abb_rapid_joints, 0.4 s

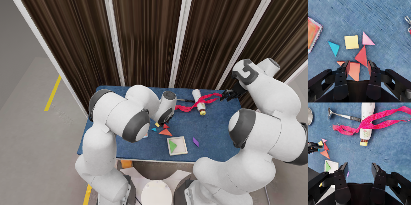R joints -43 3 20 -120 19 113 -93, 505 -385 269, 0 35 -94, 28 -90 -33, 50. L joints -32 16 -2 -138 1 154 -124, 412 -27 66, 0 0 -100, 70 -71 0, 40. Camera -127 35 1111, 56 2 -83, 7 -100 2
T_ROB_R: MoveAbsJ [-42.9,3.3,20.1,-119.7,19.1,113.3,-92.6], vmax, fine, tool0;
T_ROB_R: g_MoveTo 50.4;
T_ROB_L: MoveAbsJ [-31.8,16.2,-2.0,-138.1,0.8,154.4,-124.0], vmax, fine, tool0;
T_ROB_L: g_MoveTo 40.2;

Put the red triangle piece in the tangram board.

T_ROB_L: MoveAbsJ [-34.0,21.0,0.4,-136.5,0.2,157.4,-131.2], vmax, fine, tool0;
T_ROB_L: g_MoveTo 40.3;
